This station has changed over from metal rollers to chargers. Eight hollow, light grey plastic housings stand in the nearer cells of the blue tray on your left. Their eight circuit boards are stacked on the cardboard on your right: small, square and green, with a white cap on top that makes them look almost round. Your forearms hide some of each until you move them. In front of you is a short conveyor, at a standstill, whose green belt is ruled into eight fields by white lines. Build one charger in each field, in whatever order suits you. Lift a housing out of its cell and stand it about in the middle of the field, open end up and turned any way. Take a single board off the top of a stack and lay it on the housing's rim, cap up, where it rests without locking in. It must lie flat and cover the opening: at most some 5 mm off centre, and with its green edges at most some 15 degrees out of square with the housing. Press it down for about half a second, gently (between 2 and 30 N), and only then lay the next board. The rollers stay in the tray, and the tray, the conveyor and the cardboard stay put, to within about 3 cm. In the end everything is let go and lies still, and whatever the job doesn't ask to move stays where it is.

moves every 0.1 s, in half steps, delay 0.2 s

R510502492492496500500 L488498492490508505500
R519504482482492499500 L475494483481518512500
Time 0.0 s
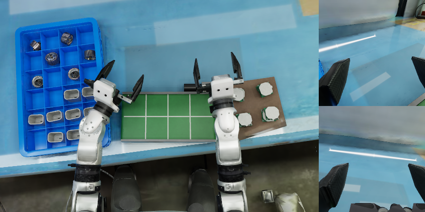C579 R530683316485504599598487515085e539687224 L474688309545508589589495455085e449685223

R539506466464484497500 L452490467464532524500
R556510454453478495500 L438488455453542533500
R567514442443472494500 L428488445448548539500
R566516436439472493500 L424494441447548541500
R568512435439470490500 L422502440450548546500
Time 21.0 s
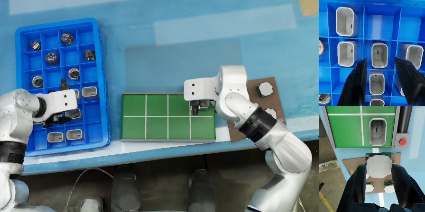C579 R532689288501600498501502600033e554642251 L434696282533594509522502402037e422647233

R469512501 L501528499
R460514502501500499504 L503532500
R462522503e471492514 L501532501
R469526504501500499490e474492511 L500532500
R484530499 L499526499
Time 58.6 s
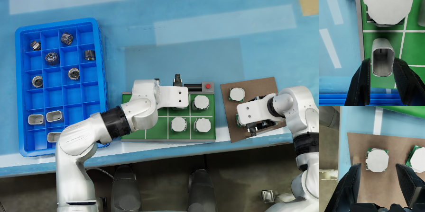C579 R554705279468594491478502597049e569650237 L493698289509599513501513401027e457644258

L504502498
L503502497
hold
hold
hold
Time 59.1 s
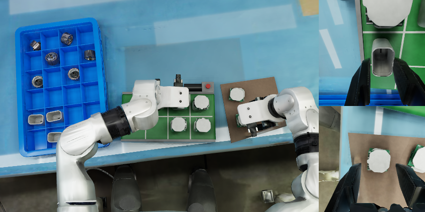C579 R554705278468594491479502598049e569650237 L493699289509599513501513401027e457644258

hold
R499514501 L500500500500500500514
R497528500 L500500500500500500510
R497532500 L497482500500500500507
R500530497498500496500 L496466499
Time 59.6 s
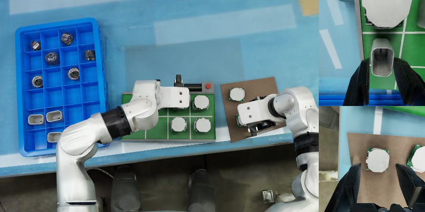C579 R554706279467594492479501598049e569650237 L493699289509599513500513401033e457644258

R501516499 L476452491
R501510496 L457452485497498497500
R501504496499500499477 L425468472494498495500
R501504496499500499477 L410484462492500490500
R501504496499500499487 L397494455492502490500
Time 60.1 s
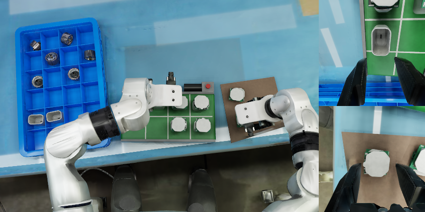C579 R554710280468594492479501598039e568652238 L485691288509599513502513401037e448639255

R501504496499500499493 L399498451491504489500
R501478496499502499493 L397498452492504488500
R500452497499502499493 L396498454492504488500
R472414504499506501490 L397498455495504487500
R438388514500510503490 L397498455495504487500
